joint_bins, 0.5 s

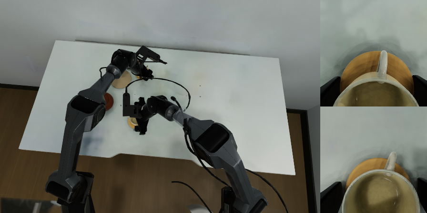R joints 55 135 -97 28 41 -75, 300 120 13, -5 44 -90, 99 15 1, 83. L joints -7 143 -121 -7 53 12, 539 117 33, 29 -18 -94, -50 -87 1, 72. Camera 54 -6 872, 35 2 -94, 9 -100 1

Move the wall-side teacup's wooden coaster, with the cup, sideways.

122 112 137 125 136 129 255 128 128 128 128 128 128 164
